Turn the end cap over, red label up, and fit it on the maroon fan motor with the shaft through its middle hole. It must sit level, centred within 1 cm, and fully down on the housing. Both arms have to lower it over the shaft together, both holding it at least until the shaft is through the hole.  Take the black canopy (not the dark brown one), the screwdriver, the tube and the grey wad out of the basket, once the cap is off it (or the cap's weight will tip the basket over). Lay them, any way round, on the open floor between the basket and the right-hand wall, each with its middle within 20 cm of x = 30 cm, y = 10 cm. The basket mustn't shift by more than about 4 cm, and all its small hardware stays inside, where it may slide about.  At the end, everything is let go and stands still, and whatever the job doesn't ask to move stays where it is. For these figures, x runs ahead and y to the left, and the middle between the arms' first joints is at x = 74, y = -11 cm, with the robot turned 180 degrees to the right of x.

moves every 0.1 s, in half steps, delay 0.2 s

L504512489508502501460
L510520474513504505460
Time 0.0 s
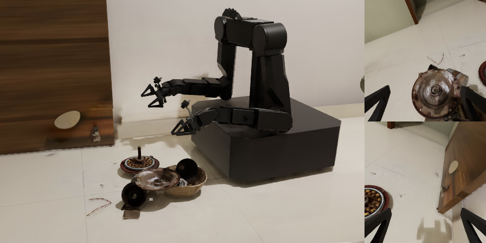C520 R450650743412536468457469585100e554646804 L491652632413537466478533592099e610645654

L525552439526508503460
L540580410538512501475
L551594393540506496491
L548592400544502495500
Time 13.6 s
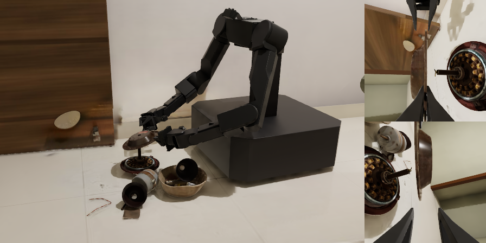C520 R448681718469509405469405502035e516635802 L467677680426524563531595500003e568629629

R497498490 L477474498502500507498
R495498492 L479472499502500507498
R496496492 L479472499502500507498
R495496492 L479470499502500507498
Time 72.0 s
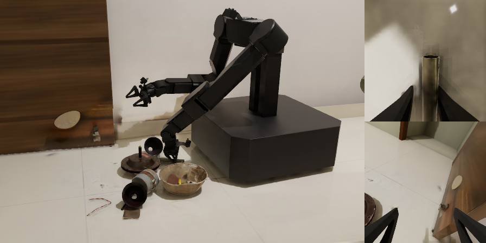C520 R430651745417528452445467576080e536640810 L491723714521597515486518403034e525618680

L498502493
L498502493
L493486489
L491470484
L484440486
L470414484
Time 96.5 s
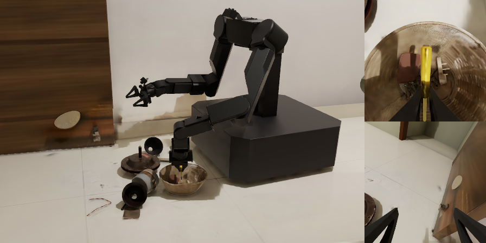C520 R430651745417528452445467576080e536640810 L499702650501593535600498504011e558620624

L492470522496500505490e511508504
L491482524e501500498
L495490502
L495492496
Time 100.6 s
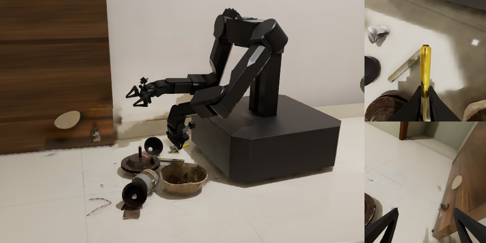C520 R430651745417528452445467576080e536640810 L497697698510592539561526425011e535611636

L493560581502536507490
L494572568500528504490
L500578564499524502490
L506574547498516499490
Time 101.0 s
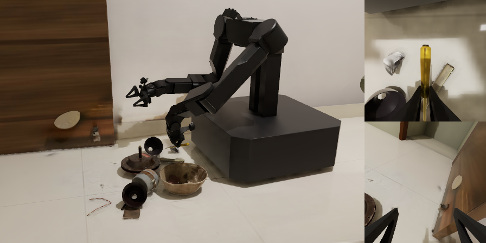C520 R430651745417528452445467576080e536640810 L494704718514590541532535412011e526612654

L501564532497510501490
L498550510
L502546494
L505538491
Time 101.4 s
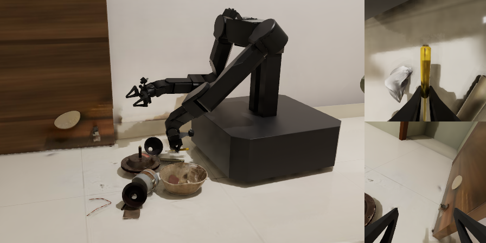C520 R430651745417528452445467576080e536640810 L494715730517590540519537409011e524617672

L505532491
L508518496
L507508498
L506504500
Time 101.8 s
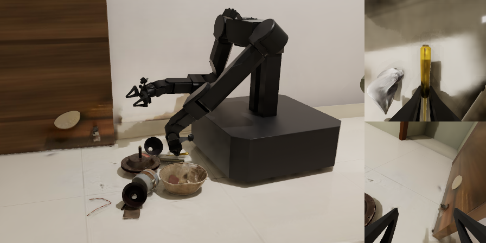C520 R430651745417528452445467576080e536640810 L493721729517591539520536409011e526619679

L506504500
L506504500
L506504500
L506504500
L506504500
L504502500
hold
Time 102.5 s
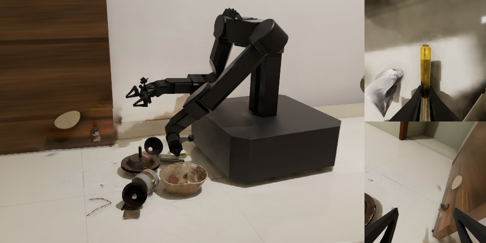C520 R430651745417528452445467576080e536640810 L494721729517591539520535409011e526619680

hold
hold
L501500498500502500520
L501500498500502500520
L501500498500500500517
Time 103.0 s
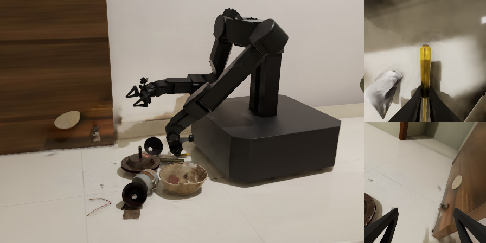C520 R430651745417528452445467576080e536640810 L494722729517590539520535409012e526619680

hold
hold
hold
hold
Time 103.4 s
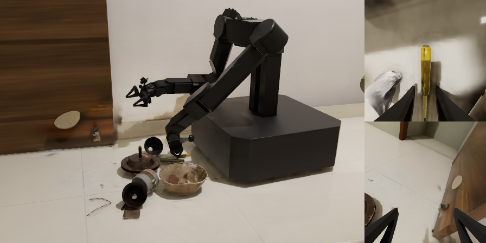C520 R430651745417528452445467576080e536640810 L494722729518591539520535408029e526619679

L496486492
L494474487
L489446479
L476430461
L480418452
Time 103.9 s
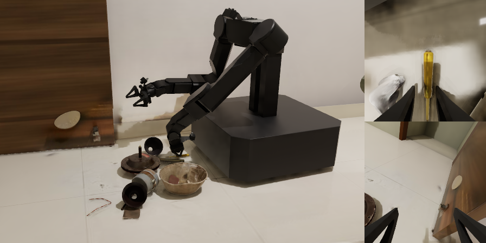C520 R430651745417528452445467576080e536640810 L496719729519591538519534408029e525618676

L493414457
L510418461506502500500
L513422458506502502500
L512436462
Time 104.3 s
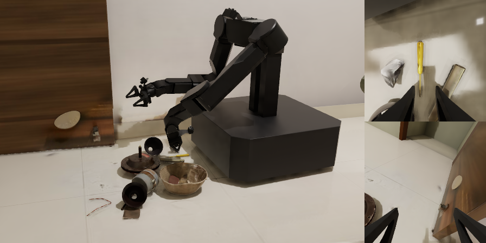C520 R430651745417528452445467576080e536640810 L494706720519591537520533408029e523611660

L509444469
L504460482
L500468487
L497480490
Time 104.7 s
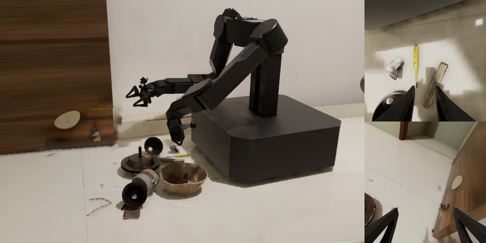C520 R430651745417528452445467576080e536640810 L497697713519591538520534408029e524606648

L493488491
L493492491
L493492491
L493492491
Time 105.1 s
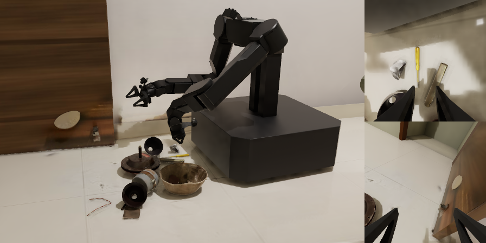C520 R430651745417528452445467576080e536640810 L498694713519590538519535408029e525605645

L493492491
L493492491
L492492493
L495494496
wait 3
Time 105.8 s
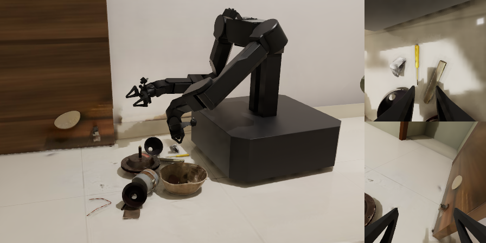C520 R430651745417528452445467576080e536640810 L496694712518591539519535408029e525605645

hold
hold
hold
hold
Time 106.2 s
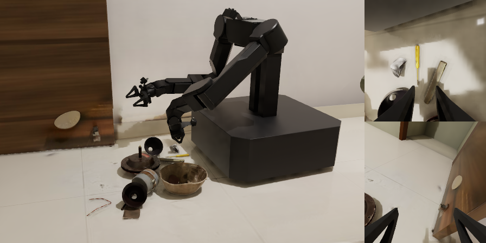C520 R430651745417528452445467576080e536640810 L497693712518590539519535408029e525605645

hold
hold
hold
hold
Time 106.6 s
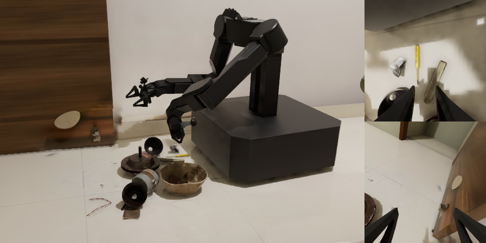C520 R430651745417528452445467576080e536640810 L497693712518590539519535408029e525604644

hold
hold
hold
hold
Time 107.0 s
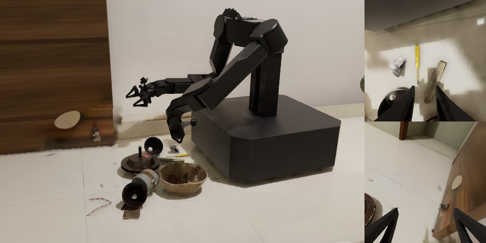C520 R430651745417528452445467576080e536640810 L497693712518590539519535408029e525604644

done
